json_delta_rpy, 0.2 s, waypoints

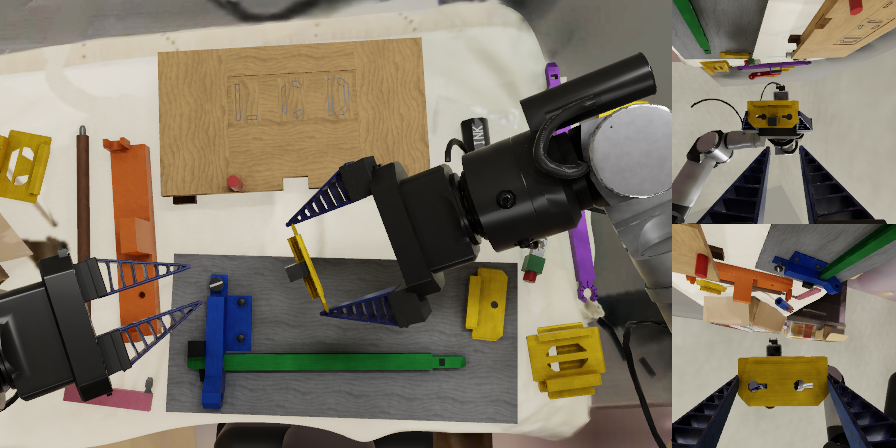R 319 7 185, -28 85 -44, -93 -36 -12, 88. L 298 120 215, 33 -87 -37, 94 32 9, 31. Camera 304 1 749, 10 -3 -100, 0 -100 3

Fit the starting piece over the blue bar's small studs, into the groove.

{"right": {"position": {"x": -2.5, "y": 4.9, "z": 4.5}, "rotation": {"roll": 1.5, "pitch": 2.9, "yaw": -1.0}, "grip": 0.45}, "left": {"position": {"x": -2.9, "y": -7.4, "z": 0.2}, "rotation": {"roll": -3.2, "pitch": 1.0, "yaw": 0.0}, "grip": 0.31}}
